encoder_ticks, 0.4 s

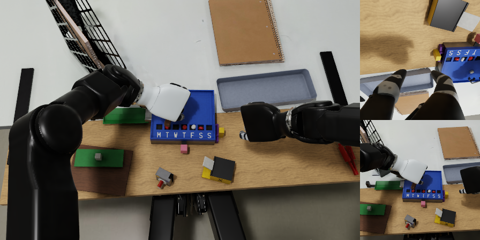R joints -103 -45 122 -10 -35 -4 2, 443 -124 124, 34 8 -94, 1 100 9, 38, tips 9 42 211, 14 94 203, -3 54 137, -25 64 135, -47 75 135. L joints -92 24 -129 41 62 -13 56, 529 72 75, 19 -9 -98, -30 -95 2, 14, tips 9 59 193, 17 127 184, 25 88 133, 47 95 126, 69 106 120. Camera 119 51 891, 42 0 -91, -1 -100 0
881,1537,3431,1939,1652,2004,2072,38,9,42,211,14,94,203,-3,54,137,-25,64,135,-47,75,135,996,2325,576,2520,2750,1899,2686,14,9,59,193,17,127,184,25,88,133,47,95,126,69,106,120

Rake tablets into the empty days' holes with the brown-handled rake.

881,1537,3431,1939,1652,2004,2072,37,9,41,211,14,93,203,-3,54,137,-25,64,135,-47,75,135,1022,2300,565,2581,2772,1897,2740,0,9,59,193,17,127,184,25,88,133,47,95,126,69,106,120
